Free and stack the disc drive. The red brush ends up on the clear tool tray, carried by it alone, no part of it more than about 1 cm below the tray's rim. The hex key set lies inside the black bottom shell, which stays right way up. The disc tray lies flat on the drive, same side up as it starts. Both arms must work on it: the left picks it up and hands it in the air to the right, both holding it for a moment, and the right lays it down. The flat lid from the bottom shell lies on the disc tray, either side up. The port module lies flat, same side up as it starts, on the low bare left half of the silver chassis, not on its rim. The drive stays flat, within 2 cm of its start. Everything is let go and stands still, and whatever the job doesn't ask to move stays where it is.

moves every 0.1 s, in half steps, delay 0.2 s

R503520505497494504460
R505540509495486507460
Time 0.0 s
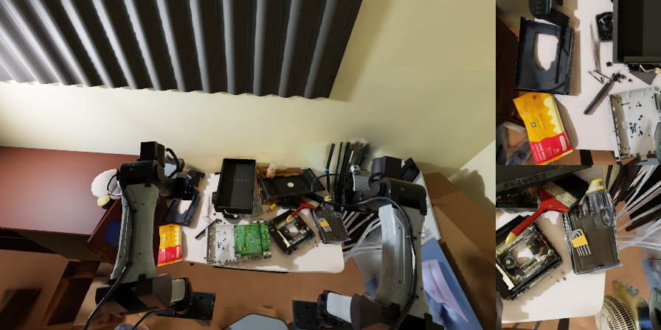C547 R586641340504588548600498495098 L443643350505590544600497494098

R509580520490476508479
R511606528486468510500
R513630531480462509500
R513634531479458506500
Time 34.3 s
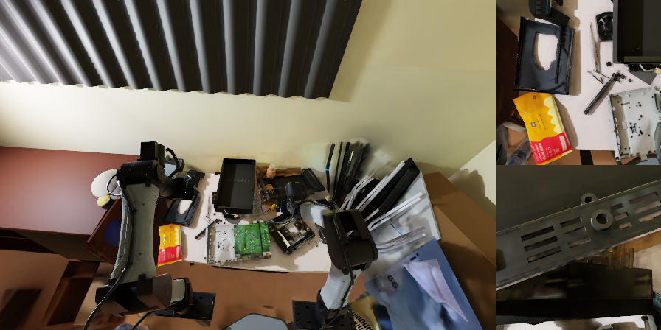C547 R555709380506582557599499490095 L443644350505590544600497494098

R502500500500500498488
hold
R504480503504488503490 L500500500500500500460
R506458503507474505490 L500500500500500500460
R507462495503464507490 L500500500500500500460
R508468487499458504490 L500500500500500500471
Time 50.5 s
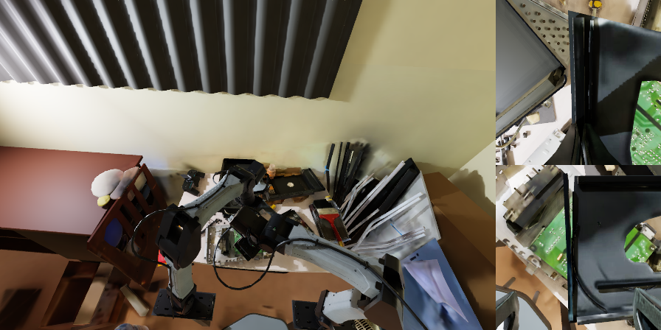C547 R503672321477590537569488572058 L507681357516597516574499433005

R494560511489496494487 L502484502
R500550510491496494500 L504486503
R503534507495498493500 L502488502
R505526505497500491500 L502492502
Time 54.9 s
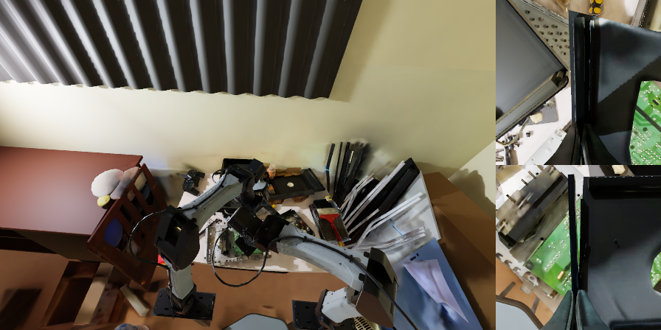C547 R501679324479591536568487572004 L507678358517597518574500433005

R498492498 L500506500
R498494498 L500506500
R498494498 L500506500
R498494498 L500504498
R498494498 L500506498
R496494497 L500506498
R498494498 L500504500
R498494498 L500504500
R498492498 L500504498
R498494498 L500504498
R498492498 L500504500
R498494498 L500506500
R498494498 L500504500
R498492498 L500504498500500500520
R498492498 L500504498500500500520
R498492498 L500504500500500500514
R498492500 L498504500
R500492500 L499468506504500501500
R500492500 L500434510506498501500
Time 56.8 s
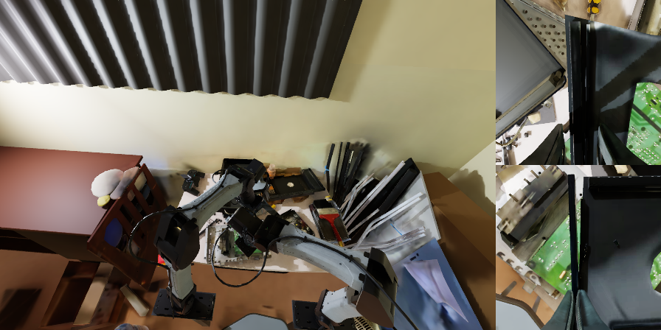C547 R501679324478591535568488572004 L508678357518597517574499432024

R500492500 L488392512513496494500
R500492500 L477372514522494488500
R500490500 L431420512520488489500
R500492502 L398452515520482489500
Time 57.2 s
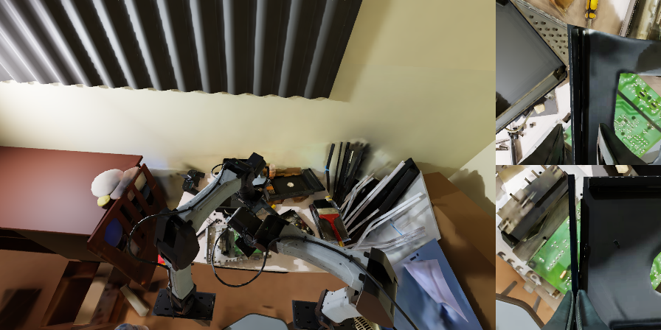C547 R501679324478591535568488572004 L507669357518597518574499433024

R510482522501518504497 L369478507517476493500
R521472540501534506497 L361494496513474496500
R540474562501562506497 L363500484513472498500
R551478582501584508497 L364500474513470498500
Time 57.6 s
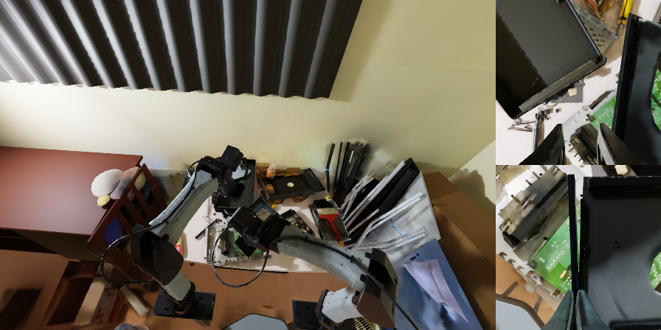C547 R502679324478591535569489571004 L490661359521593530583499444024

R561492592501600506497 L380502469510470500500
R567504593499608504497 L394506469510472500500
R569506591501612506497 L421508478508480501500
R571502594505612507497 L440508483504486501500
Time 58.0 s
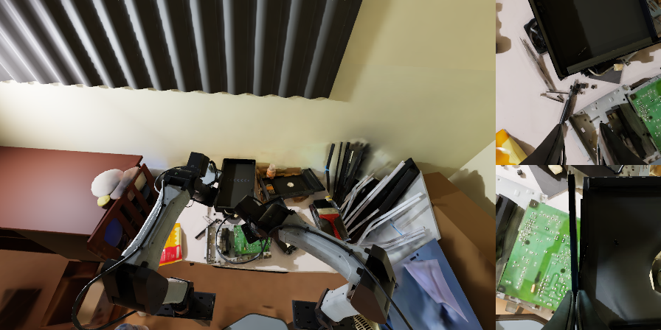C547 R511678336493592539594492534004 L465661354516590541593500464024

R571500594505614507497 L461504491504492503500
R573500592507614507497 L473504493
R571506592509614508497 L484516501497500504500
R574510590509612506497 L490530508491500503500
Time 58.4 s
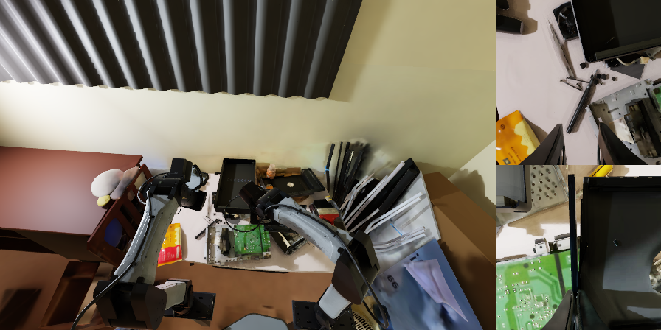C547 R521679347510593536599494487004 L457661352513589543596500472024

R568522585510606504497 L494530509491500503500
R563532578510598502497 L495526507491500503500
R552534560510580502497 L495516503
R542530548508564499497 L495512503
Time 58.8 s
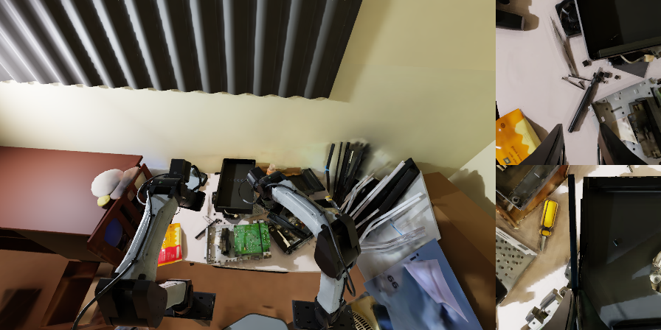C547 R533683362526593526574498433004 L456663352513590541596499472024

R530520536509546497497 L495510503
R523514528507534497497 L495510503
R516522513503520494497 L495510503
R508528503499510492497 L495510503
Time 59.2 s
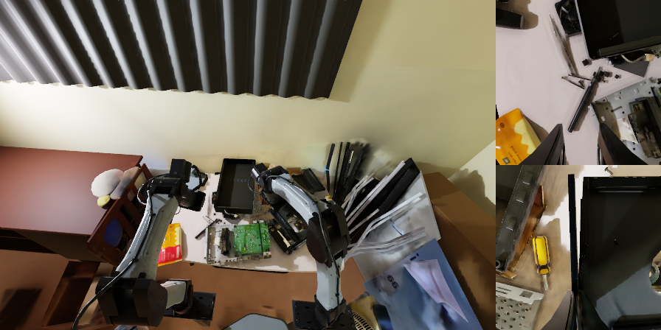C547 R537687366530593520555501417004 L456663352513590541596499472024

R508526501497506491497 L495510503
R510526500496504489497 L495508503
R512522502498504489497 L495506503
R511520504497504491497 L494504501
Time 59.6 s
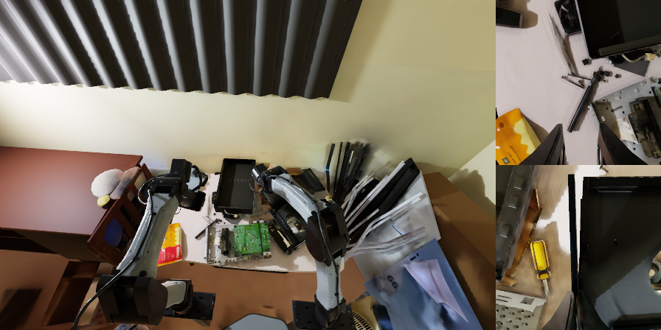C547 R537688366530593520553501415004 L456664352512591540596499472024

R511520504497504491497 L494502501
R510518504497504491497 L496502501
R510518504497504491497
R510518504497504491497
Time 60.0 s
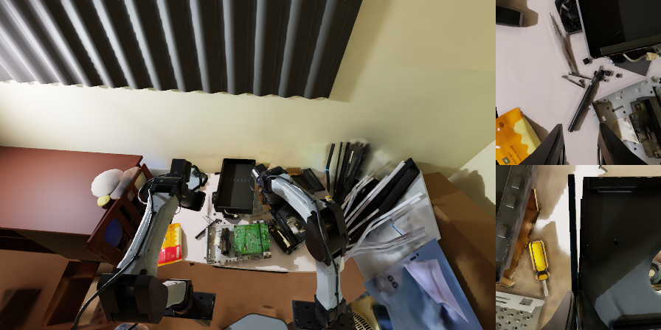C547 R537688366530593519552501415004 L456665353512591540596499472024

R510518504497504491497
R510518504497504491497
R510514504499502492497
R507504505
R506498503
R504498501
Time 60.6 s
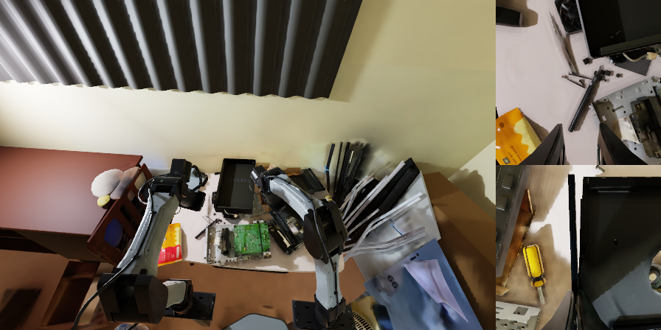C547 R538691366533593517551498414004 L456665353512591539596499472024

hold
hold
R506520501
R508540503500502500497
R507552497
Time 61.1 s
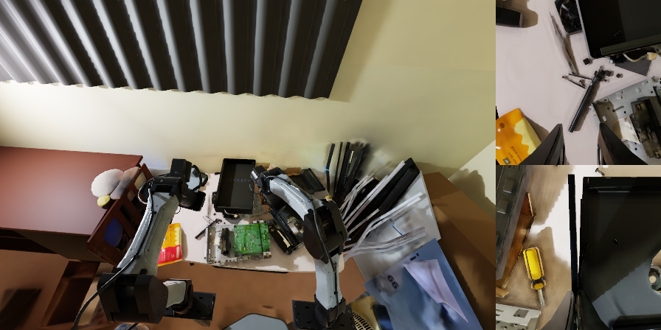C547 R538691367534592518551498414004 L456665353512591540596499472024

R501554494
R501546494
R503536494
R503520496
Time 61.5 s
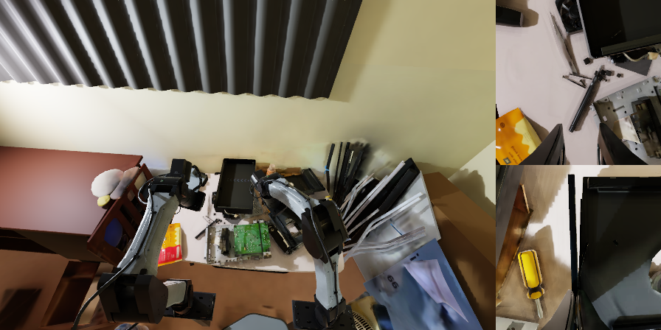C547 R538698367534592519551499414004 L456665353512591539596499472024

R503510496
R500508498
R500506498
R502506498
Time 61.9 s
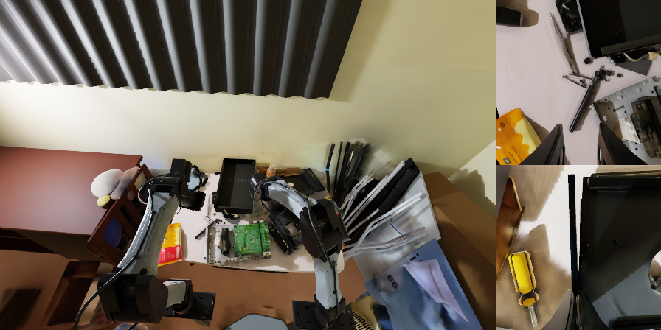C547 R538701367534592518551498414004 L456665353512591539596499472024

R502506498
R502506498
R500506498
R500506498
R500506498
R502506498
R502506498
R500506498
R500504498
R500504498
R500504498
R500504498
R500504498
R500504498
R502504498500500500515
R502504500500500500515
R500502500500500500511
hold
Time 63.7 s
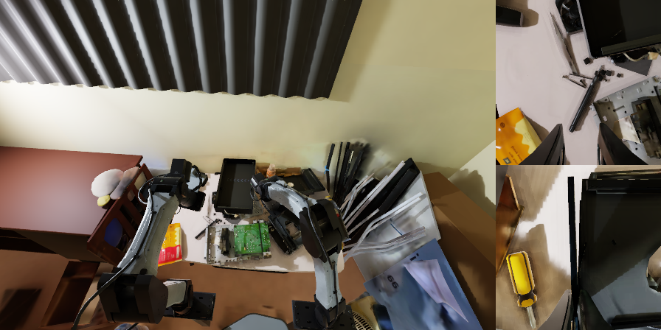C547 R538702366534592518551498414017 L456665353512591539596499472024

R489448502508500503500
R477394504515500509500
R468366511516500515500
R456352517521500522500
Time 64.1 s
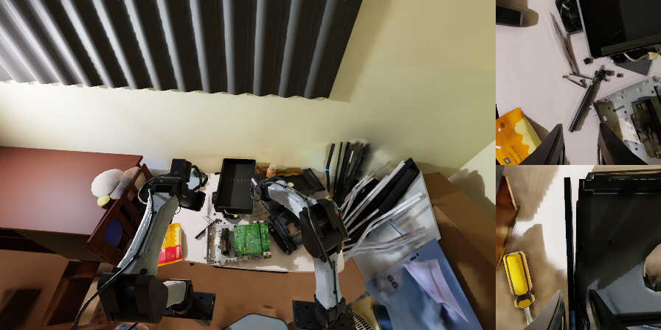C547 R539701366535592517550497414017 L456665353512591539596499472024

R486398556522502524500
R514448592520504524500
R547474616521504522500
R568484634523504522500
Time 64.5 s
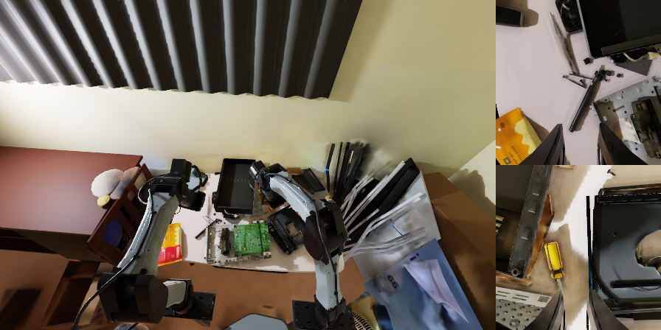C547 R536683372528593525548509413017 L456665353512591539596499472024

R568484632523500520500
R562476631525496521500
R560474630529496519500
R560474630529496519500
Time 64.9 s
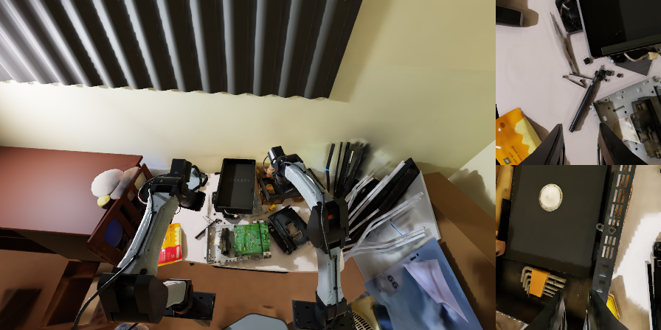C547 R548682392522591536540525412017 L456665353512591539596499472024

R557490628527496517500
R551506625526496517500
R531538603518494513500
R514564582510492510500
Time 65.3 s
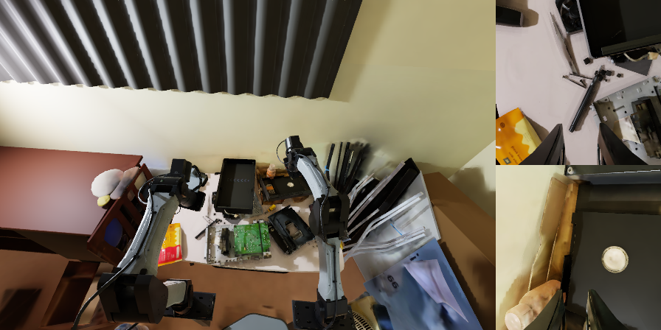C547 R561681417516584551533544417017 L456665353512591539596499472024

R507560554506494503500
R508544538505496497500
R495518528506496499500
R484500524508496499500
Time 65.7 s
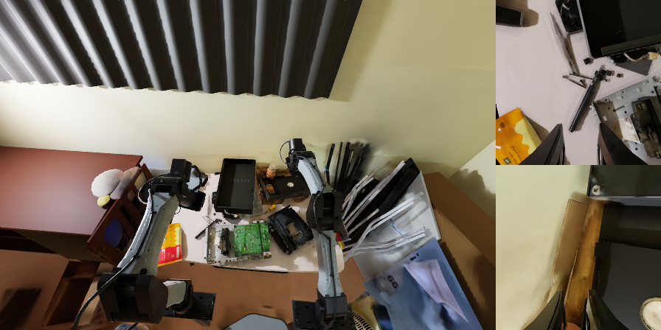C547 R564695426515584553533546418017 L456665353512591539596499472024

R484510509502496500500
R492524499496496499500
R492522497494496499500
R492520497
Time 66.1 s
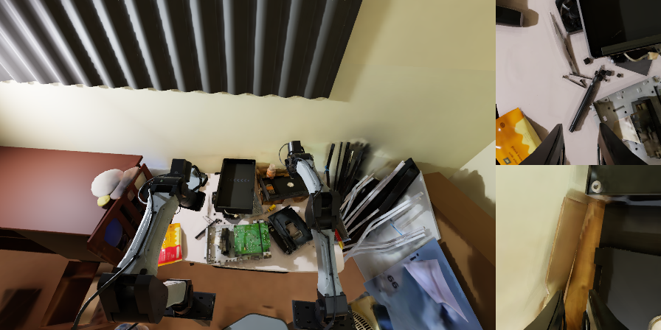C547 R564697427515583553533547418017 L456665353512591539596499472024

R492514499
R492506499
R492500501
R492498501
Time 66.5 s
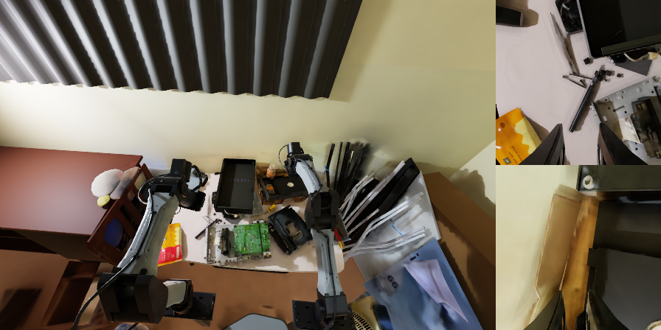C547 R564699427515584552533545417017 L456665353512591539596499472024

R491498503
R492498501
R491498503
R491498503
R491498503
R491496503
R491496503
R491496503
R491494519506496501482
R488492536512496502482
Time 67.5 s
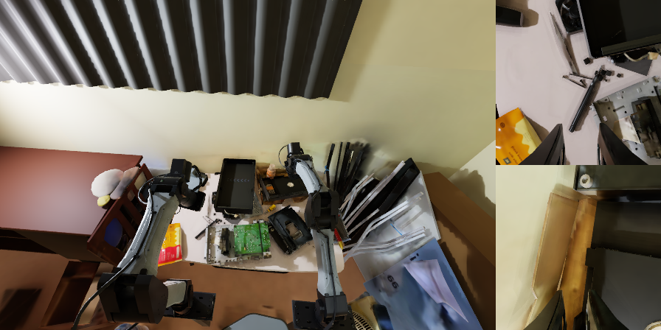C547 R564700427515584551533545417017 L456665353512591539596499472024

R489526527506496501500
R492558509498496500500
R492558497494496499500
R493554493492496499500
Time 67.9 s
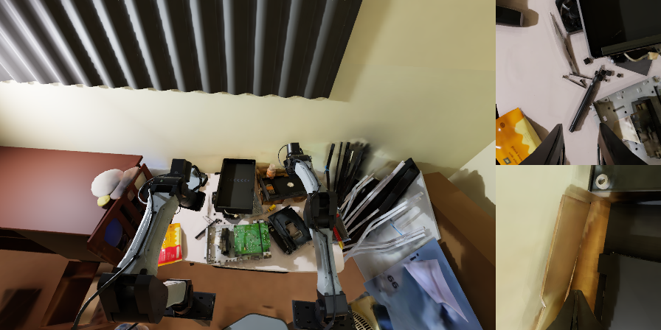C547 R564702430515583554533548418000 L456665353512591539596499472024

R492534497
R492516499
R492508501
R492508499
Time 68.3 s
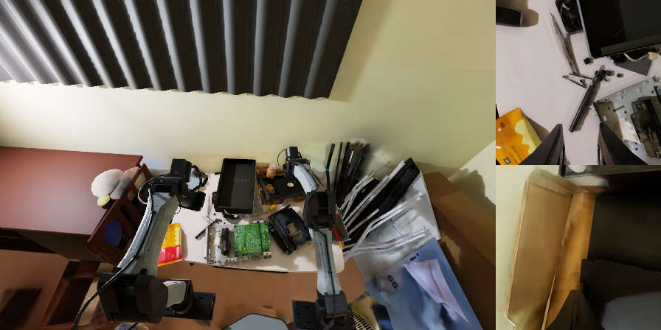C547 R564708429515584552533545417000 L456665353512591539596499472024

R492506501
R492506501
R492504501
R494504501
R492504501
R492504501
R492504501
R492504501
R492504501
R491500494496496499500
R490494488494496499500
R491490484492496501500
R492482486492496501500
R493480484494496501500
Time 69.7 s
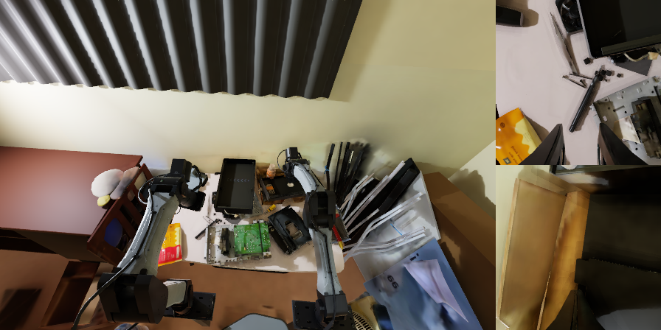C547 R564709428515585550533543416000 L456665353512591539596499472024

R492482486496496499500
R491472492502496500500
R491460494506496501500
R490446496504496501500
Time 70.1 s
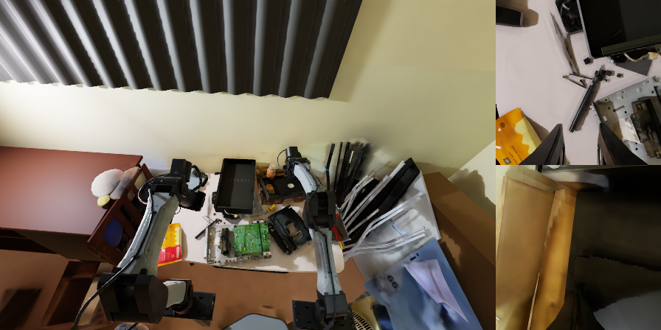C547 R564708426516587547533540415000 L456665353512591539596499472024

R490432500
R495414503504490501500
R502412513508482503500
R507420497505460493500
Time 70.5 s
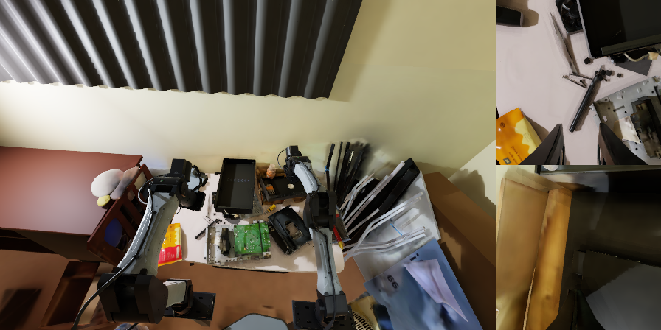C547 R564704425516588545533538414000 L456665353512591539596499472024

R511418486503440482500
R519406471503422472500
R527374472510410465500
R527364474519404463500
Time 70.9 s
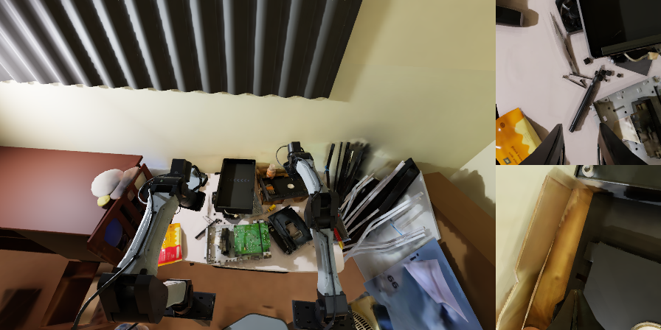C547 R564699423512588545551533421000 L456665353512591539596499472024

R523374474521400461500
R518412481523400459500
R514444490525398462500
R511472496527400464500
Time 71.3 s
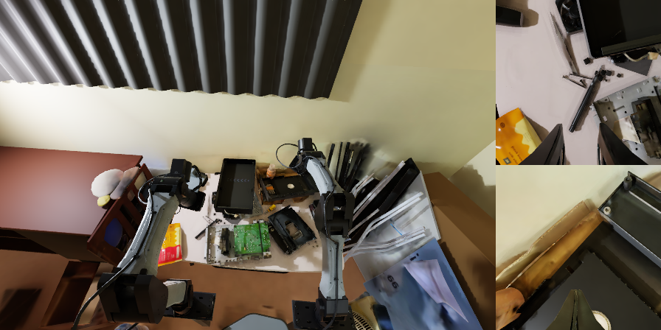C547 R568684419505582556588523458000 L456665353512591539596499472024

R506482499528400466500
R502514500523412476500
R495542503517424485500
R477544504511444494500
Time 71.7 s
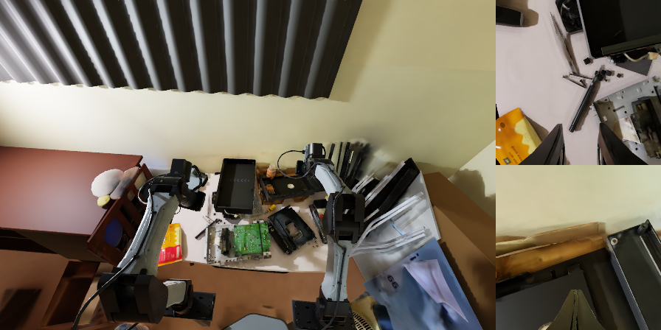C547 R571688419493577563599511497000 L456665353512591539596499472024

R462554506506460499500
R471554501500478500500
R490544500498492500500
R494520501
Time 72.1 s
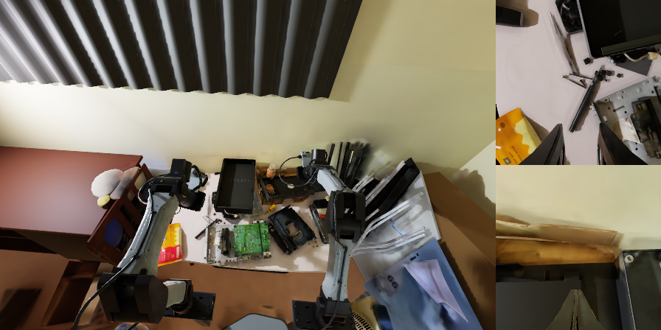C547 R570695421483574565598504522000 L456665353512591539596499472024

R494504501
R492500501
R492500501
R492500501
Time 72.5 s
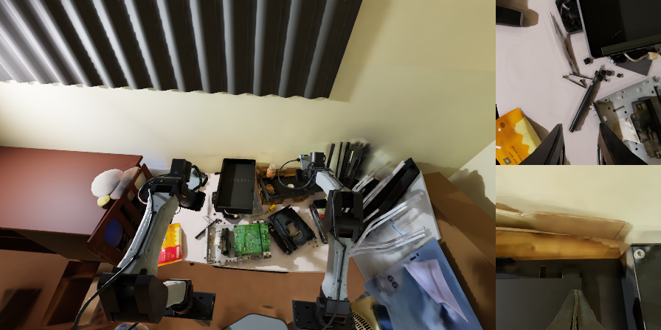C547 R570699421483575564597503522000 L456665353512591539596499472024

R492500501
R492500501
R492500501
R492500501
R492500499
R492502499
R492502499
R492500499
R492500499
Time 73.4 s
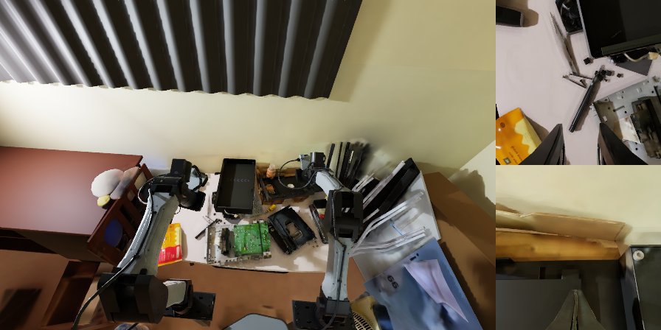C547 R570699421483575564597503523000 L456665353512591539596499472024

R488500522506498503534
R484500546512498502534
R481514551510498502520
R482518546508500503500
R486510536506500503500
R491500529506502503500
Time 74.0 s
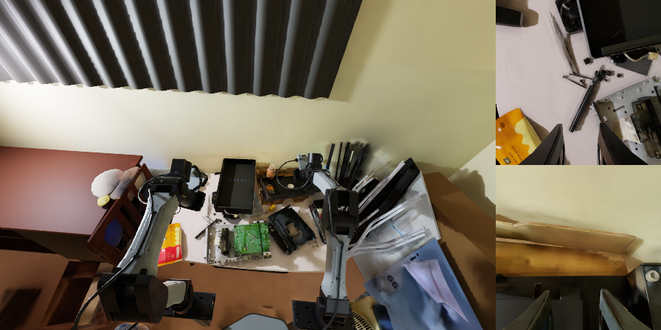C547 R569704426482573566597503524033 L456665353512591539596499472024

R494506511502502502500
R495516495497502504500
R495514493
R495514491
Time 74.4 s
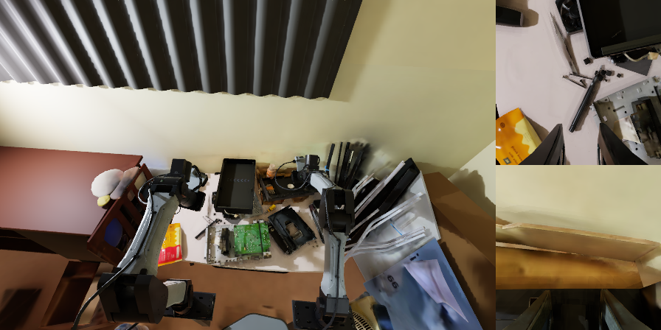C547 R568708428481573565597503524033 L456665353512591539596499472024

R495512493495502503500
R495512491495502503500
R495512491495502503500
R495512491494502501500
R495512491494502501500
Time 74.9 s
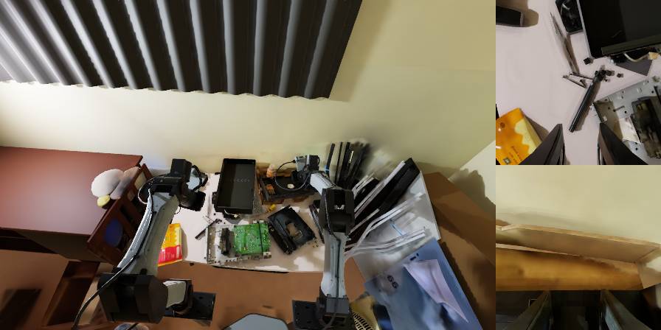C547 R568709428481573566597503524033 L456665353512591539596499472024

R495512493
R495512491
R495512493
R495512491493502503500
R495512491
R495512493
R499502496498500502495
R500490500500500500495
R500490498500500500495
R500490498500500500495
R500490498500500500495
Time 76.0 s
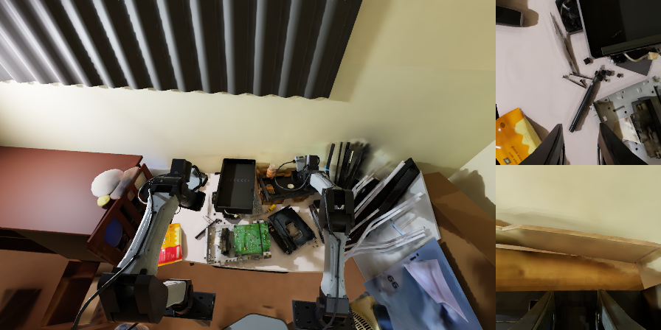C547 R568709428481573566597503524028 L456665353512591539596499472024

R500492498500500500495
R500492498500500500495
R500492498500500500495
R500492498500500500495
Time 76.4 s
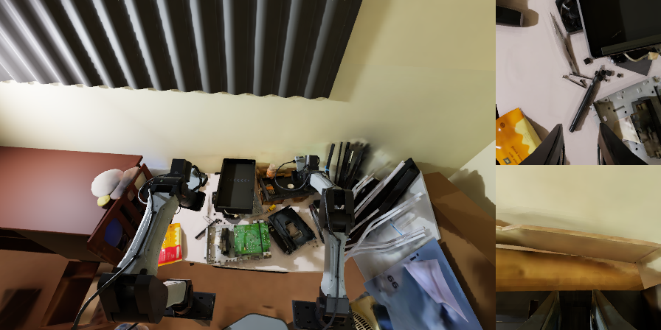C547 R568709428481573566597503524020 L456665353512591539596499472024

R500492498500500500495
R500492498500500500495
R500492498500500500495
R500492498500500500495
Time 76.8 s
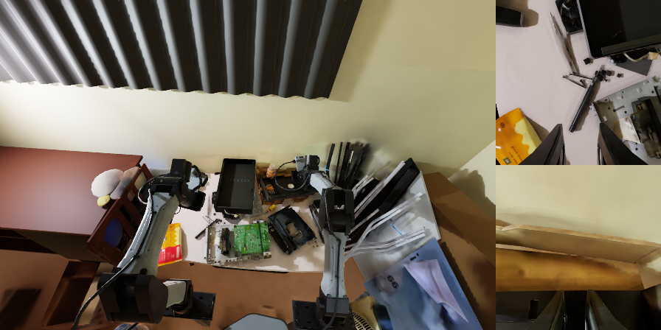C547 R568709428481573566597503524015 L456665353512591539596499472024

R500492500500500500495
R500492500500500500508
R496460511508498501500
R492430523515496505500
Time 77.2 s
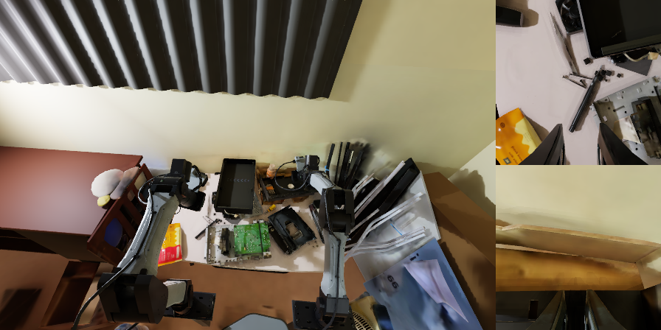C547 R568709428481573566597503524015 L456665353512591539596499472024

R489416529519496505500
R486400534523494506500
R492442521513498504500
R499488504504502501500
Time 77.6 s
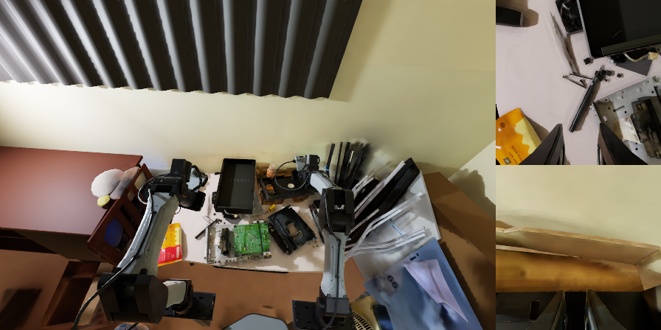C547 R568708428481572566597503525015 L456665353512591539596499472024

R500492500
R500492500
R499484506
R499480508
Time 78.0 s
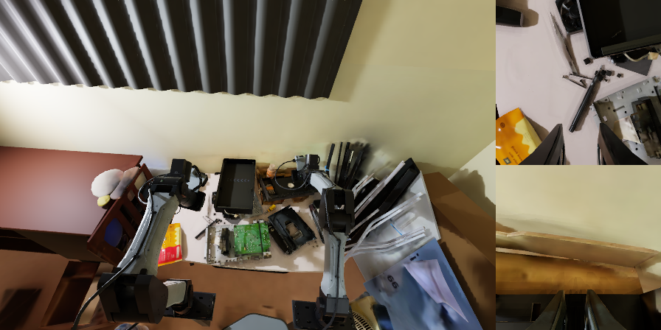C547 R568708428481573566597503525015 L456665353512591539596499472024

R499480508
R499480508
R499480508
R499480508
R499480508
R499480508
R499480508
R499480508
R499482506
R499482504
R499484504
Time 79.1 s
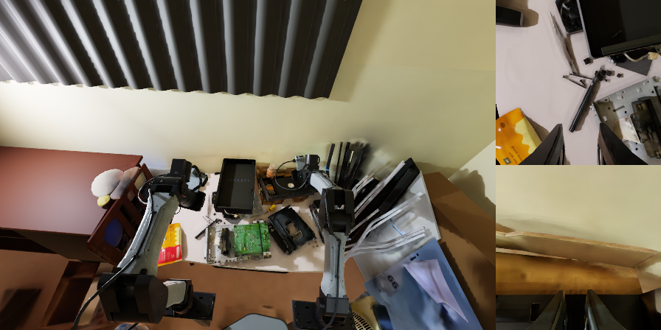C547 R568707429481572567597503524015 L456665353512591539596499472024

R497484504
R499484504
R499484504
R497484504
R497484504
R497484504
R499484504
R497484504
R493420519518498503500
R488354534532494506500
R489354527533496508500
R493372517530496511500
R501366504523498510500
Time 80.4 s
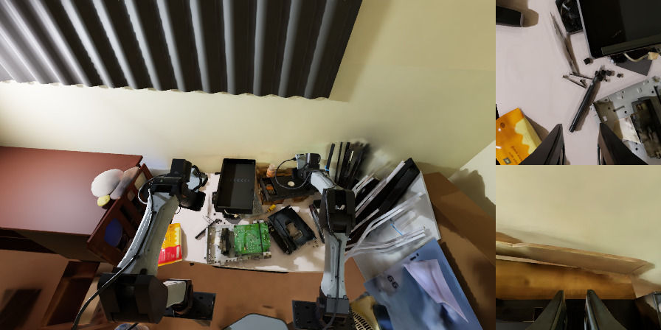C547 R567699431481567572597501525015 L456665353512591539596499472024

R511368494515498509500
R507402463505496507500
R502422443503492505500
R493444403504486503500
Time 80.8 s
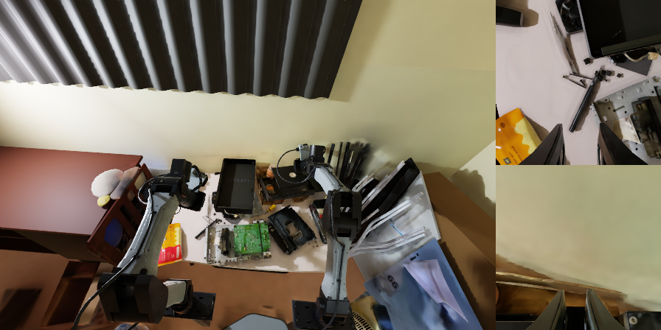C547 R566684430478561576596501526015 L456665353512591539596499472024

R485470380506480503500
R477488366506474501500
R474492359504472503500
R462494357504470503500
